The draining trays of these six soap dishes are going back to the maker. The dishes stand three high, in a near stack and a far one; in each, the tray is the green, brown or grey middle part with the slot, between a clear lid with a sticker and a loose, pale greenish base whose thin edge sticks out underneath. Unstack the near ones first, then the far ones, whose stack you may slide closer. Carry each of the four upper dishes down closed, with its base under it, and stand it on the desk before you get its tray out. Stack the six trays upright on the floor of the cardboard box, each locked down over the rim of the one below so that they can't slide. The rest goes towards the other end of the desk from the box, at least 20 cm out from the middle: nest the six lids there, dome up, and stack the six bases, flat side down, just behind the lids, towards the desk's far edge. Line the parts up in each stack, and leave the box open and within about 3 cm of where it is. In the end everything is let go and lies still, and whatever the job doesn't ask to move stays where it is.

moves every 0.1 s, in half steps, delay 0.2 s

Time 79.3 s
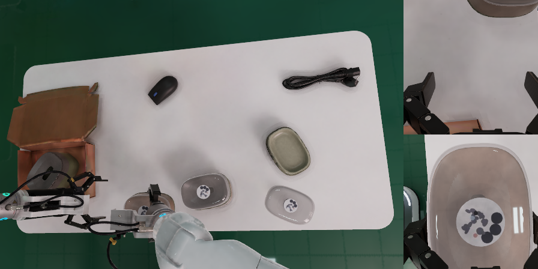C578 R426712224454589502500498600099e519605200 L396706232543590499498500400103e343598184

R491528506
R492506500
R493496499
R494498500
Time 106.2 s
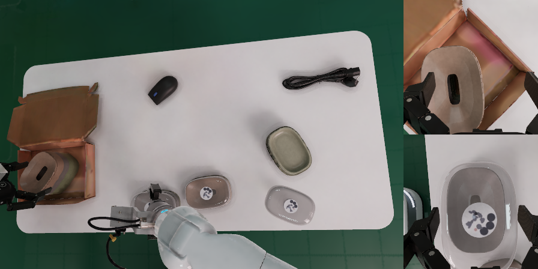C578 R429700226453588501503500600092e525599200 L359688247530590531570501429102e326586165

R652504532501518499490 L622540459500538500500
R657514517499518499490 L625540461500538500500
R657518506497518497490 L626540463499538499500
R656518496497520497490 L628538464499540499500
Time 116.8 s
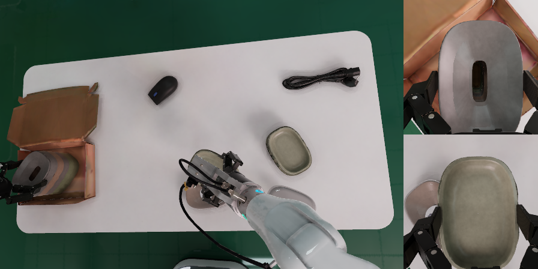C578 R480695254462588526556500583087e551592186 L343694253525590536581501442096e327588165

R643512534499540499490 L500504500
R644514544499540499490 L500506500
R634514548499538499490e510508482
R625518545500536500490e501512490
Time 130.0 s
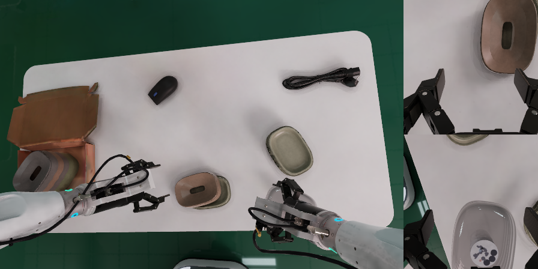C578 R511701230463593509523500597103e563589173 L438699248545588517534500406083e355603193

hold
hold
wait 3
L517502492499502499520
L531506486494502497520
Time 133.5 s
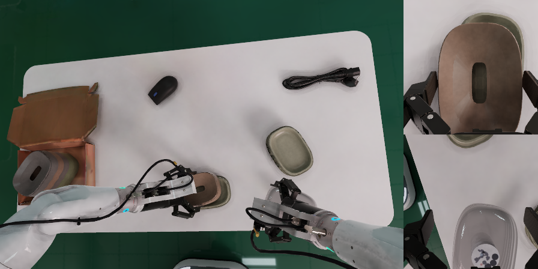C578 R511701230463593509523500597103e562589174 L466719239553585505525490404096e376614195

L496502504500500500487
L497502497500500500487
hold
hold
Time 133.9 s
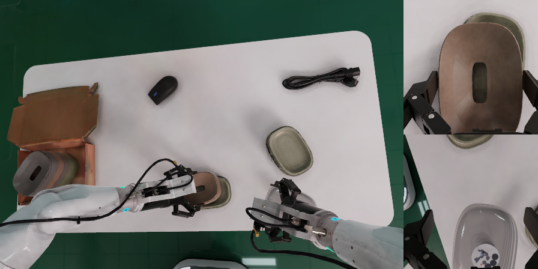C578 R511701230463593509523500597103e562589174 L465719239553585505525490404096e376613196

hold
hold
R484502501500496500500 L499488504
R467506501500492500500 L499474507
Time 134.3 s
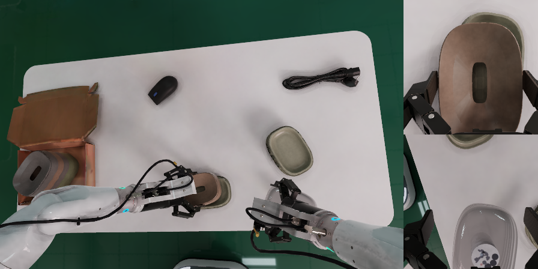C578 R511701230463593509523500597103e562589174 L465719239553585505525490404096e375613196

R453510504500490500500 L491464508
R448510507500488500500 L484464507500498500490
R446510508501488501500 L446464511500490503490
R448512509501488501500 L416462515503486503490
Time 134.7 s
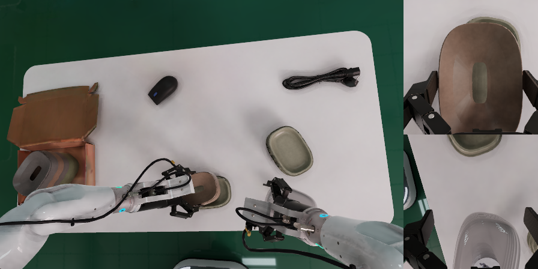C578 R504702230463593506517500599103e559591178 L463714239553585505526489404096e371610196

R449514508500488500500 L380462520503484506490
R448512509500488500500 L365458520503480506490
R446512508501488501500 L363454526503478506490
R448512507501488501500 L360454526503480506490
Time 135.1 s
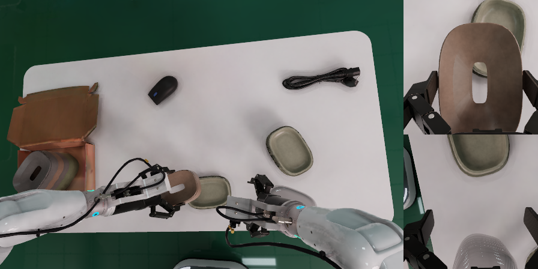C578 R494705231462593503509500600103e554593183 L445706242550586511536491407096e357605192

R449514508500488500500 L363452531503478506490
R449512508500488500500 L365452537503478506490
R446512508500488500500 L365452531501478504490
R446512505500488500500 L364450527501478504490
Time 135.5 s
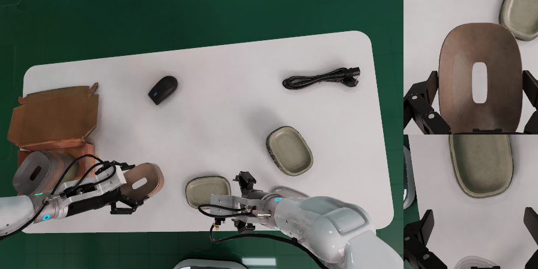C578 R485708233462593500502500600103e547596188 L419697247545587519549493413096e342597184

R446512505501488501500 L363452517500478506490
R446512505501486501500 L364450510501478507490
R449514508500488500500 L366450506503478506490
R446512508500488500500 L367450505501478504490
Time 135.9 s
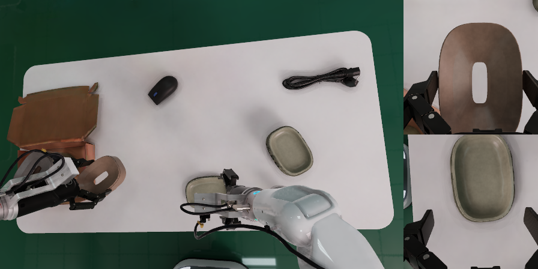C578 R476710233462592498493500600103e539598194 L393688250539589525561495421096e332589176

R448512507500488500500 L364452507501476504490
R452512505500490500500 L367450513503478506490
R470508504501494501500 L368456512503478506490
R486502503 L371460509501478504490
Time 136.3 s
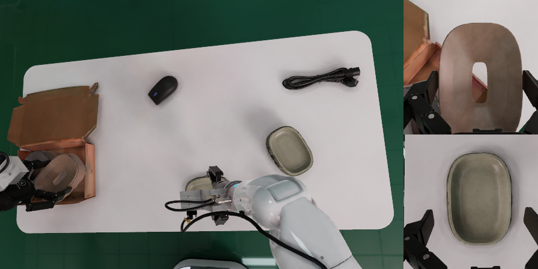C578 R468713235463593495486500599103e532599198 L367679250532590530572498431096e326582168

L394498501500482503490
L419532501501484501490
L458552502500492500490
L480554508
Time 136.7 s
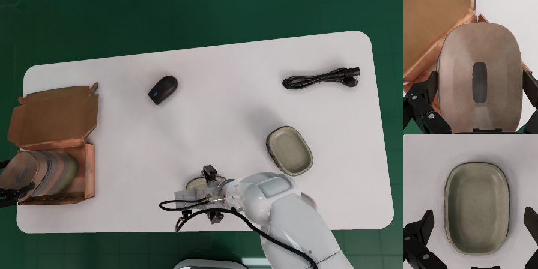C578 R466713235462592495485500599103e529599199 L346678252526590535580500440096e324580164

L503532509
L510512504
L504500501
L503500503
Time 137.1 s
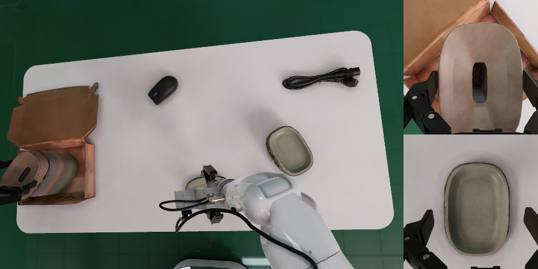C578 R466713235462592495485500599103e529600199 L343685252525590535581500441096e325582165

hold
L504500501
hold
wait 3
L504496513501496501490
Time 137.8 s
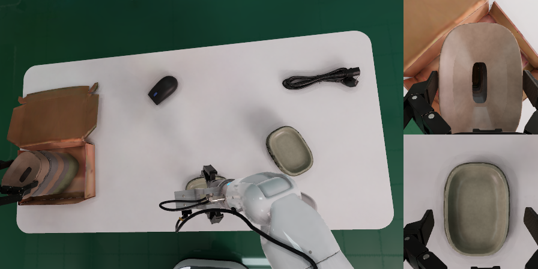C578 R466713235462592495485500599103e529600198 L343685252525590535581500441096e325582165

L507494524501492501490
L506496517
L504498507
hold
hold
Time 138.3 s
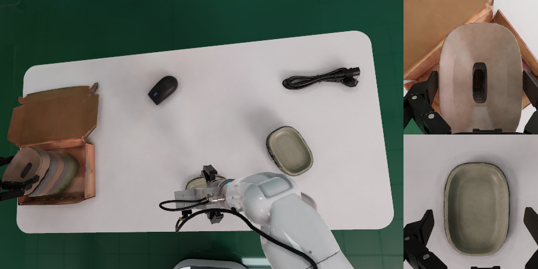C578 R466713235462592495485500599103e529600198 L344684256524590537583501444096e325582166

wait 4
L496502490500504500490
L495502480499508499490
L492500483
L493498496
L497496503
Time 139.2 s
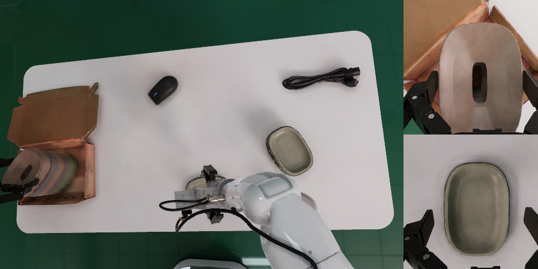C578 R466713235462592495485500599103e529600198 L344685253525590535581500441096e325582166

hold
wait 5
L504500510500494500490
L505500520501490501490
L507500516
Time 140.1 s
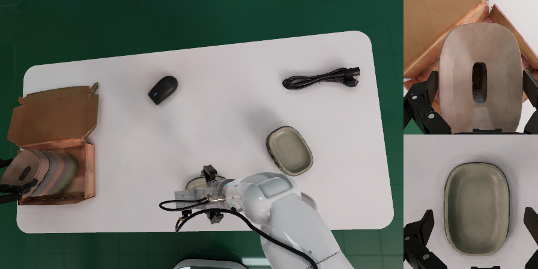C578 R466713235462592495485500599103e529600198 L344684254525590535582500443096e325582166

L504502504
L500504497
L499504499
hold
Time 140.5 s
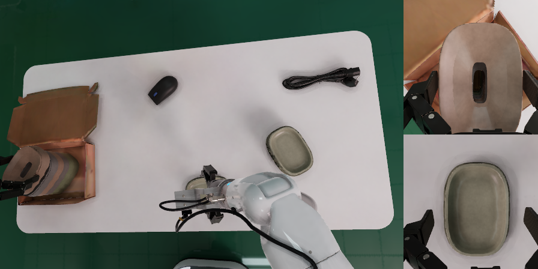C578 R466713235462592495485500599103e529600198 L344684256523590537583501445096e325582166

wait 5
R497514497500502497500 L497504489499504499490
R494530494500506497500 L495506480499510499490
R492532491 L496506484
R496528493 L501504496
R499522499 L503502500
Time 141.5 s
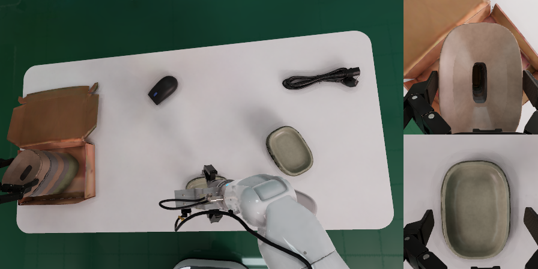C578 R466717235463593496488499599103e528601198 L343685253525590535581500441096e325582166

R497520497 L501502501
R496516499
R496514499 L503500503
R494506500499500501472 L503498503
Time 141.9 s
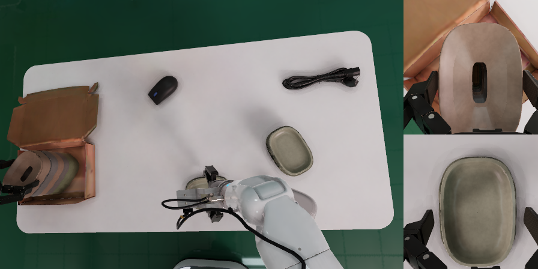C578 R466721235463593496488499599103e526603198 L343686253525590535581500441096e325583166

R494500500499500501472 L503498503
R496498499500500500479
R496498499500500500488 L503498503
R499498499500500500488
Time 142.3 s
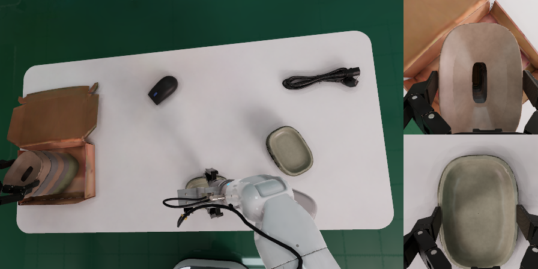C578 R466722235463593496488500599087e525604198 L343686253525590535581500441096e325583166

R501500499500500500488
hold
hold
hold
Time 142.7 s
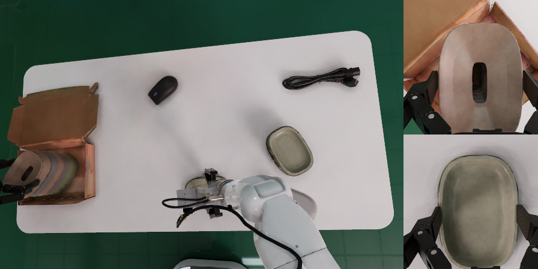C578 R466722235463593496488500599087e525604198 L344686253525590535581500441096e325583166

R501480507 L500500500
R504460516 L499502501
R514422523501506501490
R521396524501512501490
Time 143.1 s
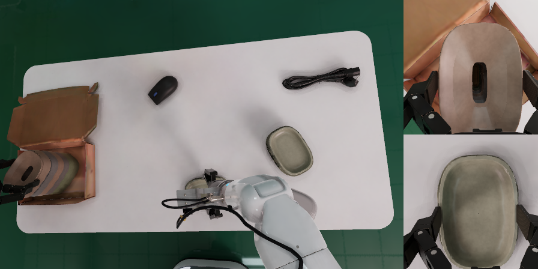C578 R466719235463593495488500599087e528602198 L344686253525590535581500441096e325583166

R559404537503528500490 L500502500
R592420550503544497490
R620452556503554497490
R628474562503560497490 L500502500
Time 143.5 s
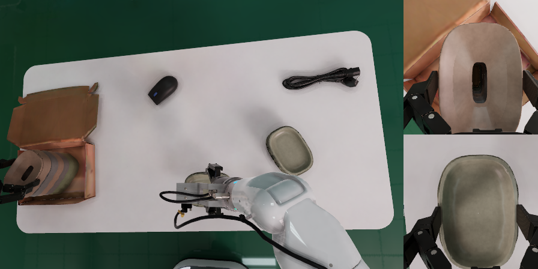C578 R473701241462592502508501600087e538594196 L344686253525590535581500441096e325583166

R632488563501564499490
R628492562501562499490 L500504500
R628492562501562499490
R628490562501562499490
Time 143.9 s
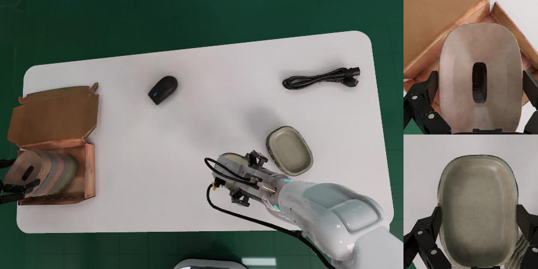C578 R497697254467593518549500587087e550590188 L344687253525590535581500441096e325583166

R623494559501560499490 L500502500
R614498556501556499490 L500504500
R580508542501540499490 L500504500
R551516529501524499490 L500504500
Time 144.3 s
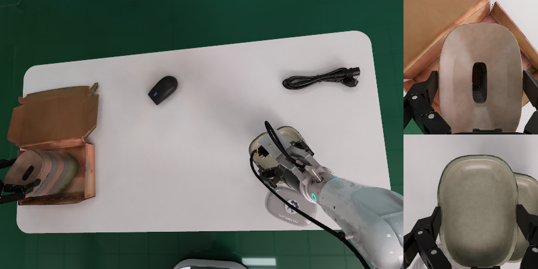C578 R521697266478593530581500558087e555589184 L344687253525590535581500441096e326583166

R520514514500510500490
R504506504 L500504500
R496500504
R497498503
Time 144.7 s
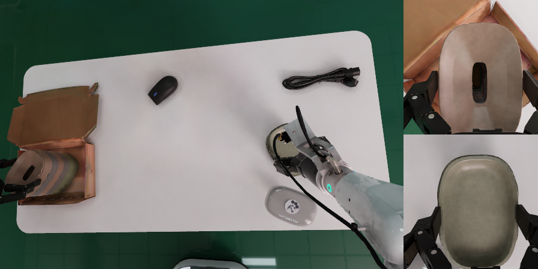C578 R527699269482593533587499549087e554589185 L344688254525590535581500441096e326583166

hold
hold
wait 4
R500510497 L500502500499500501514
R500520492 L500500500499500501507
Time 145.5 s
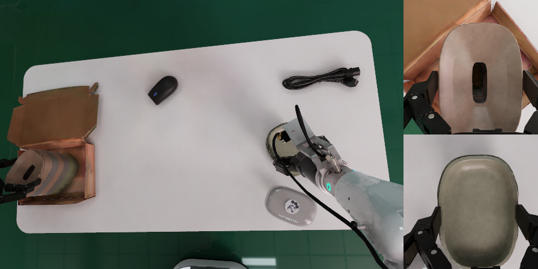C578 R527699269482593533587499549087e554589185 L344688254525590535581500441096e326584166

R500528492 L499490501500500500506
R501530496 L499474507
R501520501500500500517 L497466508
R500508503500500500517 L497464508
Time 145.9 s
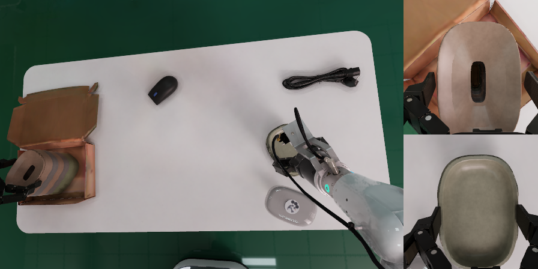C578 R528702269482593533587499549087e554591184 L344687253525590534581500441102e326583167

R501488504500500500514 L496458507
R501472504 L494452506
R494460497499502499500 L496452504
R492454486496502496500 L496454501
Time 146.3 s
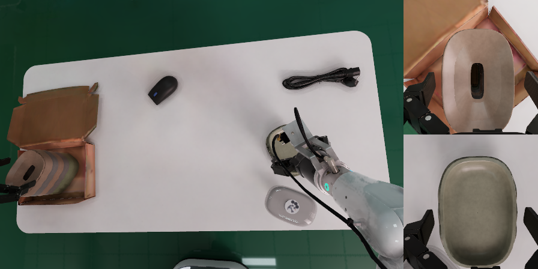C578 R527701269482593533587500549103e554590185 L344680253526590534581499441102e325581166

R485438467492502489500 L496470499
R479422456490504484500 L494484500
R478430460492500486500 L497494500
R486448466494500489500 L496496501
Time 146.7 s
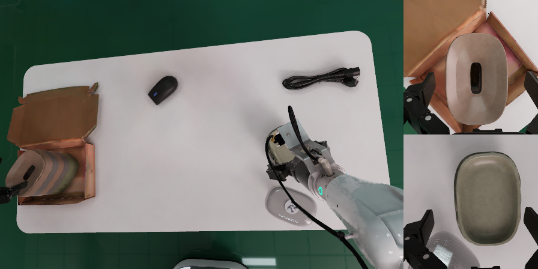C578 R523691262488596527589498546103e555584186 L344675253526590535581500441102e324578166

R493474482497500494500 L497496503
R497490497 L497496503
L497496503
L497496503
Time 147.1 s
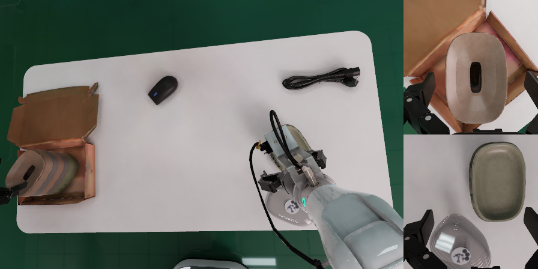C578 R521684258493597524589495546103e554579188 L344675253525590535581500441102e324578165

hold
hold
hold
hold
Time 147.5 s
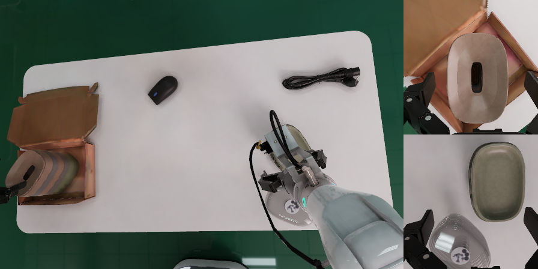C578 R521684258493597524589495546103e554579188 L344674253525590535581500441102e324578165

hold
hold
hold
hold
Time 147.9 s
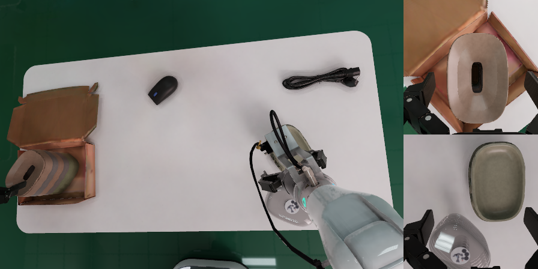C578 R521684258493597524589495546103e554579188 L343674253525590535581500441102e324578165

hold
hold
hold
hold
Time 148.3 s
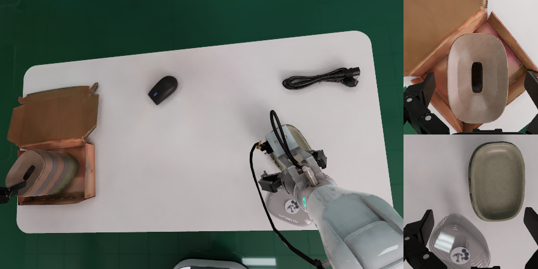C578 R521684258493597524589495546103e554579188 L343674253525590535581500441102e324578165

hold
hold
hold
hold
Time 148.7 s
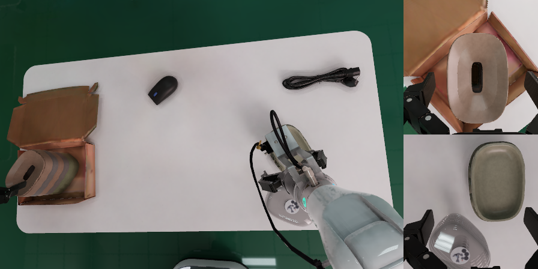C578 R521684258493597524589495546103e554579188 L343674253525590535581500441102e324578165

done
